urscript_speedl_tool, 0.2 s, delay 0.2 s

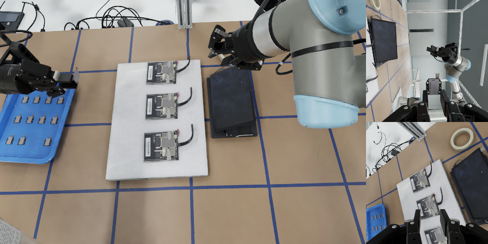R 66 461 382, -41 82 41, 80 53 -26, 34. L -305 478 336, 100 0 -8, 0 -100 0, 24. Camera 778, -4 91 42, 100 5 0

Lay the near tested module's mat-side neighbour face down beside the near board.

speedl(in_tool([-0.081, -0.048, 0.005, 0.30, -0.02, 0.08]), a=5) # right
rq_move(155) # right
speedl(in_tool([0.000, 0.000, 0.000, 0.00, 0.00, 0.00]), a=5) # left
rq_move(254) # left
